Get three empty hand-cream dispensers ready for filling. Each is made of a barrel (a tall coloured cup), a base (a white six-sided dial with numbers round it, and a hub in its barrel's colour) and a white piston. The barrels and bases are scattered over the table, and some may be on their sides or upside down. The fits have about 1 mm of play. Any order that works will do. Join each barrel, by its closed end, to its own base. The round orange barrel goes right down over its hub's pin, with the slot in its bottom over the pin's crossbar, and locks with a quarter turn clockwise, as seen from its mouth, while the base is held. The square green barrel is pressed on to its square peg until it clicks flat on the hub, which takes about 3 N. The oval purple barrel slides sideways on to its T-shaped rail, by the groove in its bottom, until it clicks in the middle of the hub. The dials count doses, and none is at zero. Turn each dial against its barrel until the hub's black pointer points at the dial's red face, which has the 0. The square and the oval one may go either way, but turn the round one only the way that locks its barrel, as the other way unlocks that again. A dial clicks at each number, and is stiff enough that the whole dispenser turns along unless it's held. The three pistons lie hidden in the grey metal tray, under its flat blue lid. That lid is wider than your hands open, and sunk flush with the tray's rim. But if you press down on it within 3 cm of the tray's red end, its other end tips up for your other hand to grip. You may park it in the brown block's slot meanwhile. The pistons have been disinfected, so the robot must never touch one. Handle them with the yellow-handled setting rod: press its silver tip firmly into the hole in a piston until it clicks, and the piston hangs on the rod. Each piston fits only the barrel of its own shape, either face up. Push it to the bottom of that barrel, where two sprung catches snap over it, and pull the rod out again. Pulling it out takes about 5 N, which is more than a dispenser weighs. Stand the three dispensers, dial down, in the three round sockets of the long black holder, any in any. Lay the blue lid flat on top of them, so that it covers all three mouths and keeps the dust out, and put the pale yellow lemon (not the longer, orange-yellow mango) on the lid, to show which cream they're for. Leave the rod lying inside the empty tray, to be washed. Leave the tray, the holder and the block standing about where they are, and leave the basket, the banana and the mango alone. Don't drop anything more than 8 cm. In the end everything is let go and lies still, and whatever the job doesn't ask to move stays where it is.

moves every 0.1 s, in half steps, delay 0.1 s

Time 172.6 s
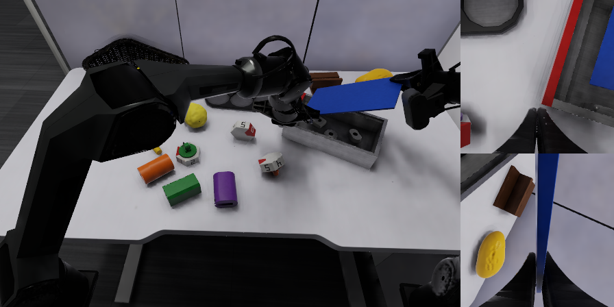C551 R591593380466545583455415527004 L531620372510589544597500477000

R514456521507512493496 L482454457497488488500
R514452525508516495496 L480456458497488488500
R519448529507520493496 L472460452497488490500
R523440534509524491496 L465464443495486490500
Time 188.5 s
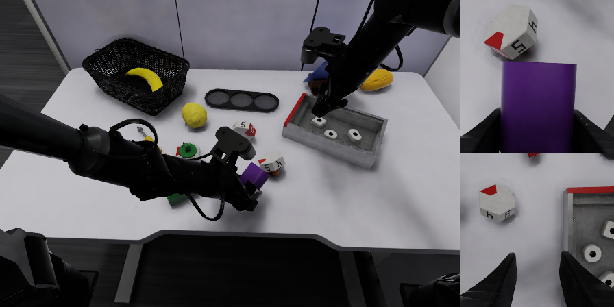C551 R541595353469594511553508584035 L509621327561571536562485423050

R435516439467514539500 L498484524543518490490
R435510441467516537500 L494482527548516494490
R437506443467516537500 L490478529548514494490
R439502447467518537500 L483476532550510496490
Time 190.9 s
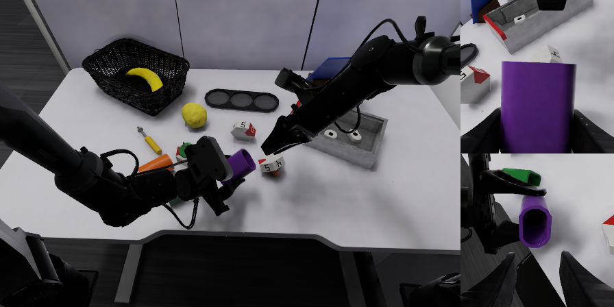C551 R516601334431571488555563556035 L502616335570543557546533418050

hold
hold
hold
R494504499500502502521
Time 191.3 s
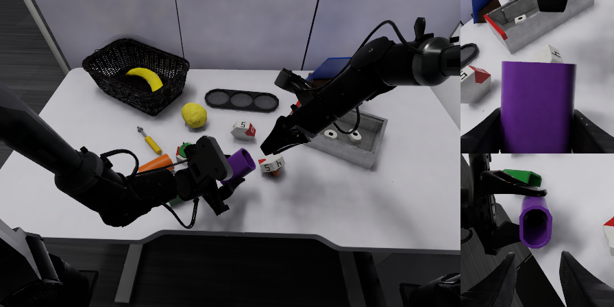C551 R515601334431571488554563556035 L502616335570543557546533418050

R486508499500502502521
R472518500500502502511
R462526501498502502500
R460530501
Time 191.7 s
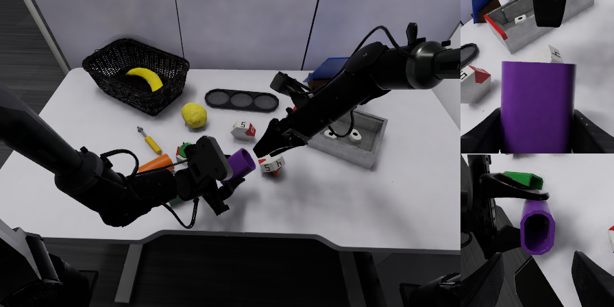C551 R512603334430570488554563555055 L502616335570543557546533418050

R464528501500502502500
R470524501
R476518500
R480516500500502502500
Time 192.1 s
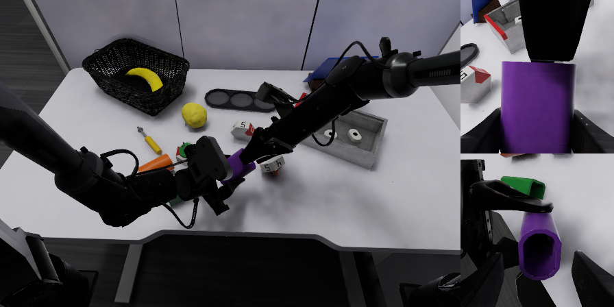C551 R506609334429570488554564555056 L502616335570543557546533418050

R484512499
R488512499
R490508501
R490508501
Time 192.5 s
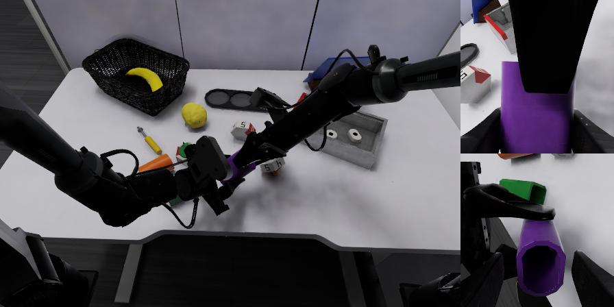C551 R504611334429569489554564554056 L502616335570543557546533418050

R490510499
R492506501
R496502500
hold
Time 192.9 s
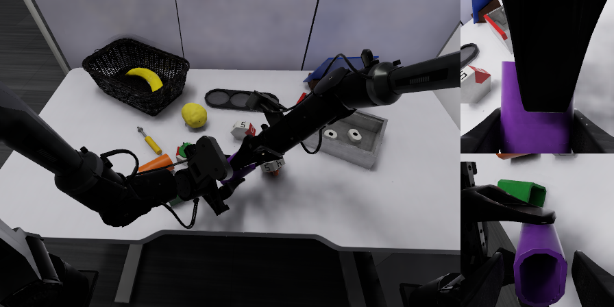C551 R502612334429569489554564554056 L502616335570543557546533418050

hold
hold
R500498500500500500460
R500498500500500500460
R500498500500500500460
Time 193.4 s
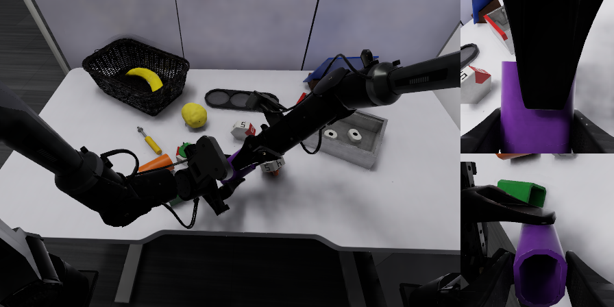C551 R502612334429569489554564554034 L502616335570543557546533418050

R500498500500500500467
R500498500500500500467
R500498500500500500467
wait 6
L500500500500500500519
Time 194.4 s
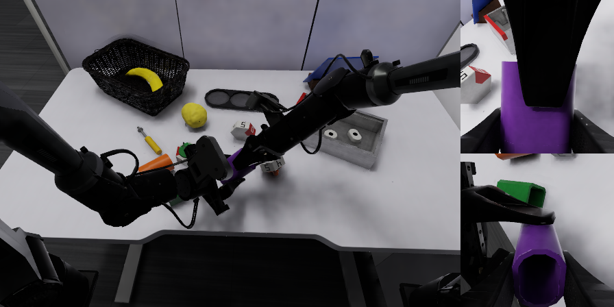C551 R502612334429569489554564554034 L502616335570543557546533418050

L500500500500500500519
L500500500500500500515
hold
L498504498
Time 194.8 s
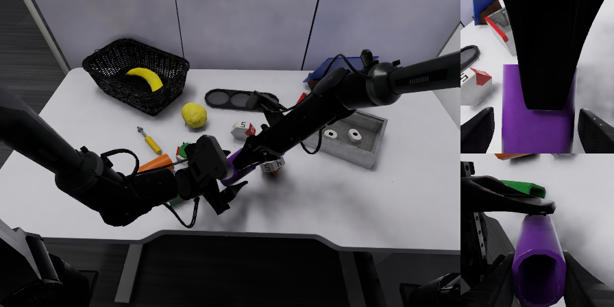C551 R502612334429569489555565553034 L502616336570543557546533418067

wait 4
L493498493
L487494487
L474480476
L465472465500502498500
L466456459503502494500
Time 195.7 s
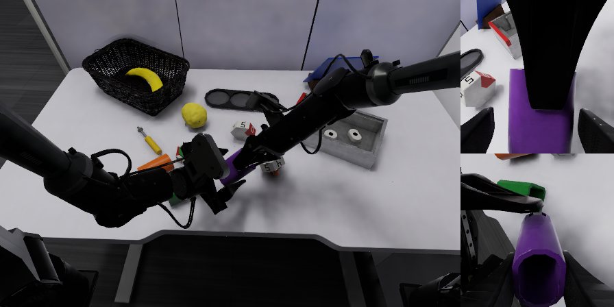C551 R502612334429569489555564554034 L499611333571540558547534418067

L472442456507504489500
L481452464505504492500
L487448469507506487500
L493442470509506485500
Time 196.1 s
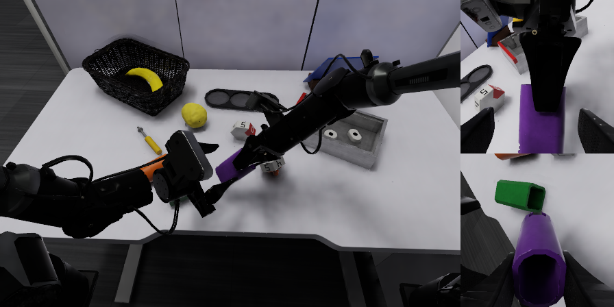C551 R502612334429569489555564554034 L496601329575532559549534420067

L497430466512508481500
L500454474507506487500
L494456472507506487500
L491448471509506485500
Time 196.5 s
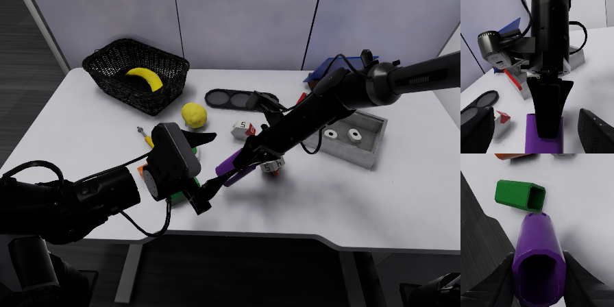C551 R502612334429569489554564554034 L496590325579520558549535420067

L489434465512508479500
L494456474507506485500
L490456473507506485500
L485446465508508481500
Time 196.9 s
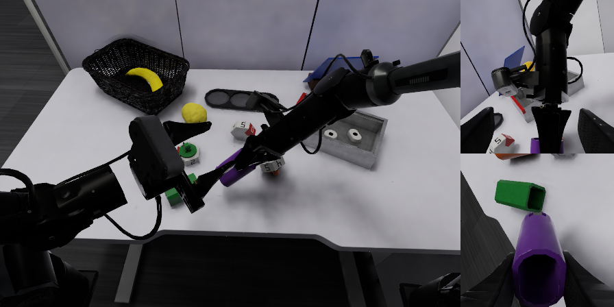C551 R502612334429569489554564554034 L495579321582507557551535422067

L480436460510508477500
L478434460510508477500
L475434462510508477500
L480458476505504486500
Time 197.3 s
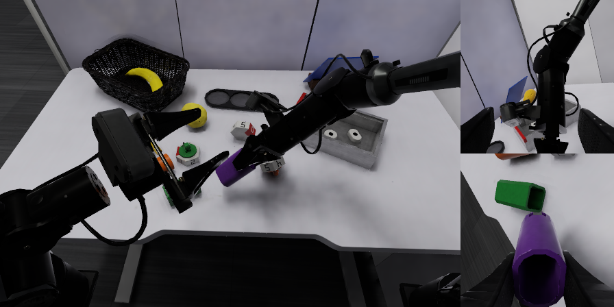C551 R502612334429569489554564554034 L492567316584490553553533422067

L488478495496500494500
L493492513490496501500
L499508540479488510500
L507520558471484515500
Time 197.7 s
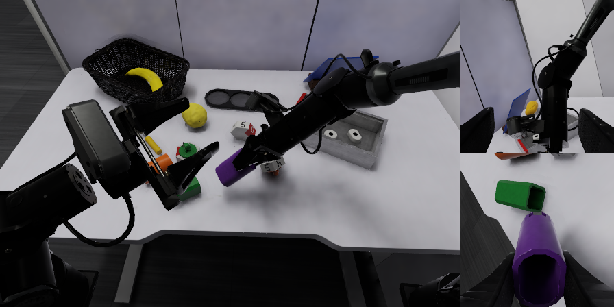C551 R502612334429569489554564554034 L489562315583487554555530422067

L510534567466482521500
L508548574460480522500
L504554572458480522500
L502554568456480520500
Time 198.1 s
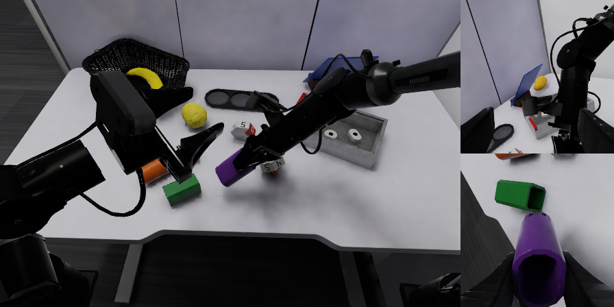C551 R502612334429569489554564554034 L490566326577505564561523424067

L497554562455480518500
L495554559453480518500
L492554553453480516500
L492556549453482514500
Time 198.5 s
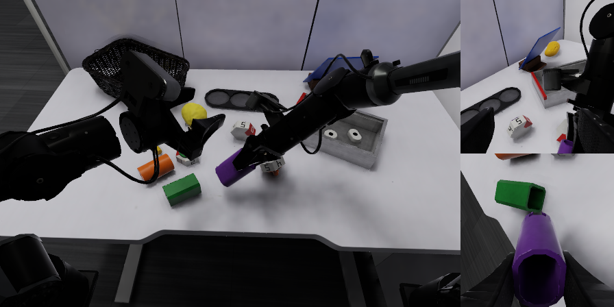C551 R502612334429569489554564554034 L489574338566531569569510429067

L490556543453482512500
L487554541453482510500
L487554535451482510500
L487548531453484508500
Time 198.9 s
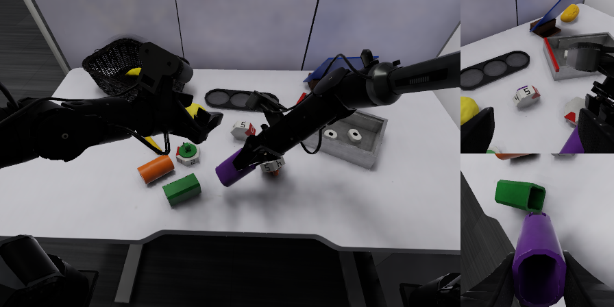C551 R502612334429569489554564554034 L487583346555552565577498436067

L486548525450484506500
L486546521450486504500
L487544517450488502500
L487542513452488502500
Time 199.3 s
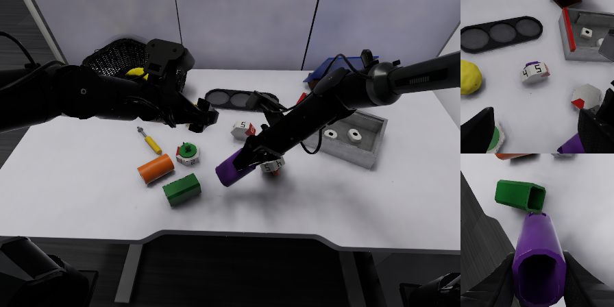C551 R502612334429569489554564554034 L485589351549568555583485446067

L489538509452490500500
L489534509450490498500
L490530505449488496500
L490526503449490494500
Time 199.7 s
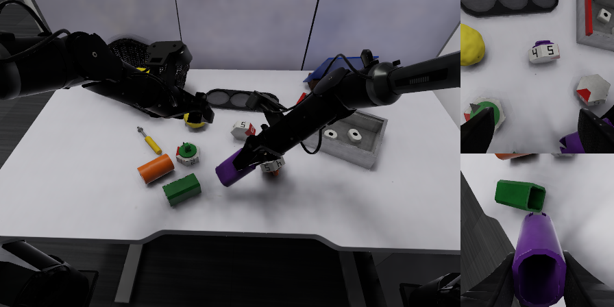C551 R502612334429569489554564554034 L482595354545581538587471459067

L490522501449490492500
L492518499449492490500
L503516508453494490500
L513514517457498492500
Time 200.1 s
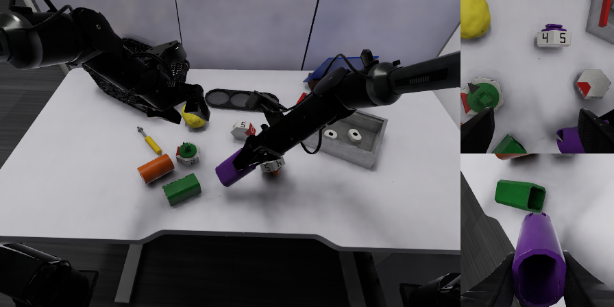C551 R502612334429569489554564554034 L480598356546586521588460473067

L531520533467504493500
L546528542475508494500
L543526534484508495500
L549530532488510497500
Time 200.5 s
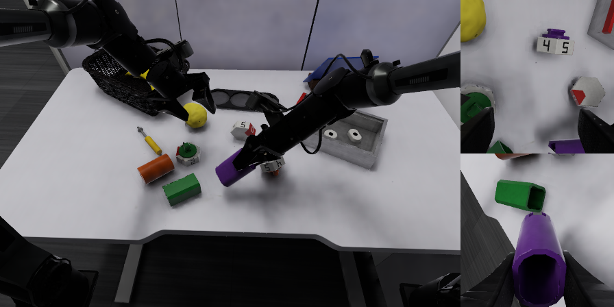C551 R502612334429569489554564554034 L484603365549587507586453480067

L557534529490512499500
L559538531490514499500
L548530520492512499500
L541528513492510499500
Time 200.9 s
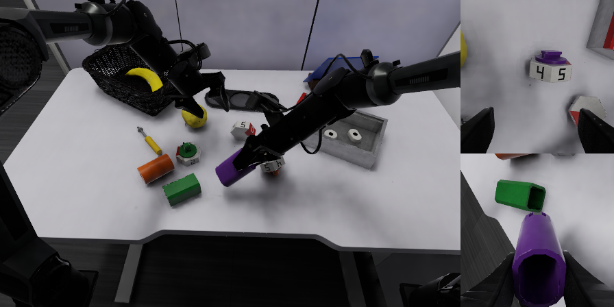C551 R502612334429569489554564554034 L491608372549587503585453478067

L537526509494508499500
L535524505494508499500
L532522501494508499500
L528518500494508499500
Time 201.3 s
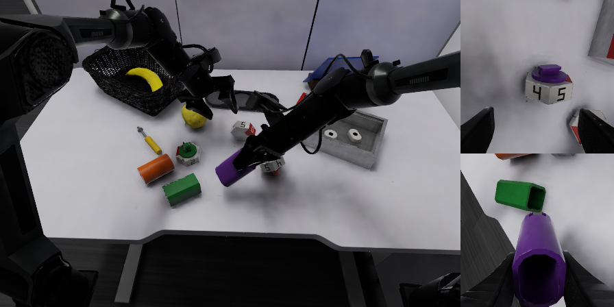C551 R502612334429569489554564554034 L496613376549587500585453476067

L524512498494506499500
L520510494494506499500
L519510492494506499500
L519510492496506498500
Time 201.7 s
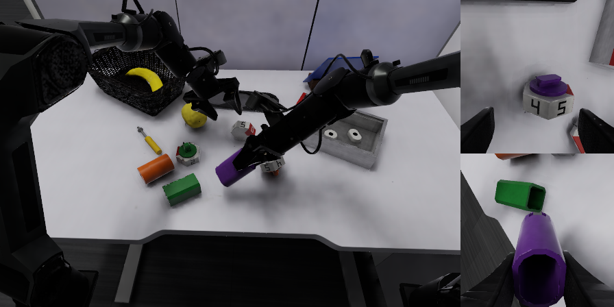C551 R502612334429569489554564554034 L498616378549587499584452475067

L519510492496506498500
L519508490496506498500
L515504489496506500500
L511500489496504500500
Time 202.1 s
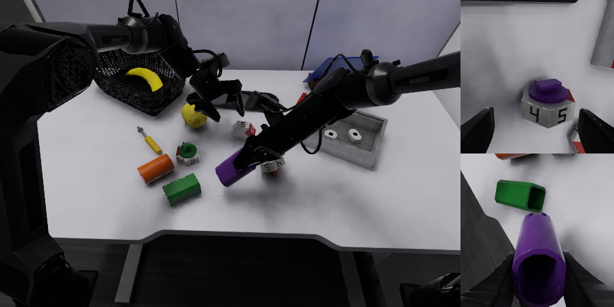C551 R502612334429569489554564554034 L500618378549587498584452475067

L509500489496504498500
L507500487496504500500
L507500487496504500500
L505500490
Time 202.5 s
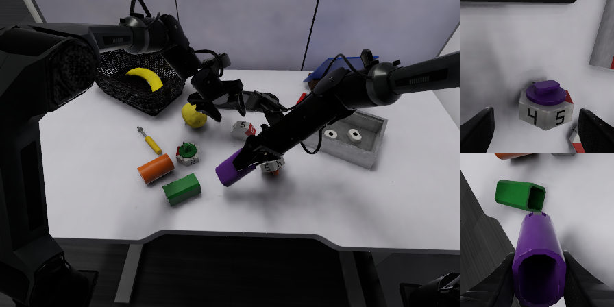C551 R502612334429569489554564554034 L501618378549587497584452474067

L503500492
hold
hold
hold
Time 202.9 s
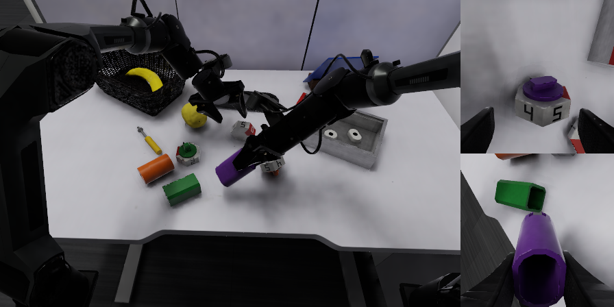C551 R502612334429569489554564554034 L501618377549587495584452474067

hold
L506506497500500500510
L512512495500502500510
L521524492502502498505
L525534490
L523534492
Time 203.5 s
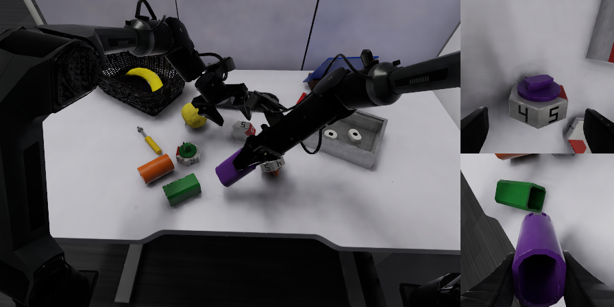C551 R502612334429569489554564554034 L504620375550587494583451473077

L518532494
L514528495
L510524497
L508522497
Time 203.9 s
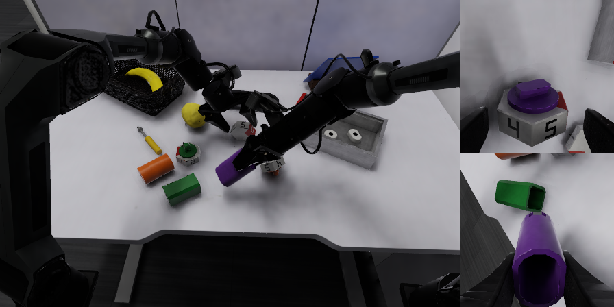C551 R502612334429569489554564554034 L507624374550587494583451473077

L508522497
L506522497
L506522497
L504518500
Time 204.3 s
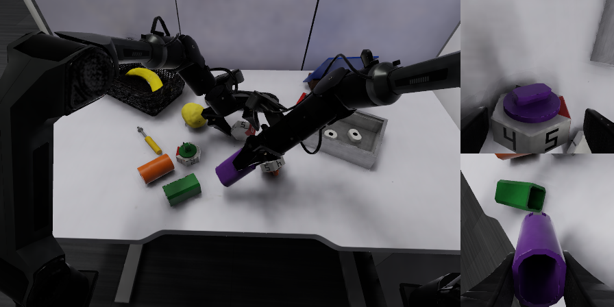C551 R502612334429569489554564554034 L508626373550587495583451473077

L502512500
L498508500
L498506500
L498506500
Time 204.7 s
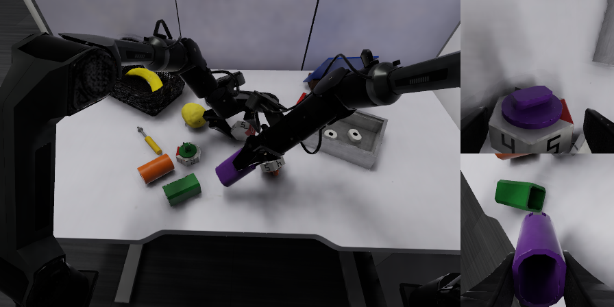C551 R502612334429569489554564554034 L509627373550587494583451473077

L498506500
L498504500
hold
hold
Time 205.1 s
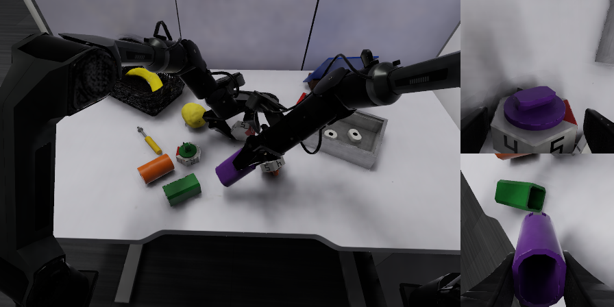C551 R502612334429569489554564554034 L509628373550587495583451473077

hold
hold
R502494496502498498490 L500500500500500500460
R505490492505498494490 L500500500500500500460
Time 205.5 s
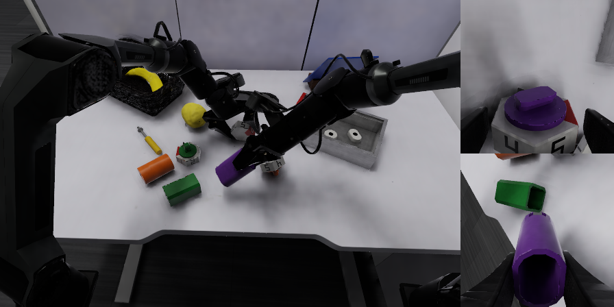C551 R502612334429569489554564554034 L509628373550587495583451473070

R513476483513496489490 L500500500500500500460
R518468476521496482490 L500500500500500500460
R526462478526498480490 L500490500500500500460
R532464479530500477490 L500480500500500500460
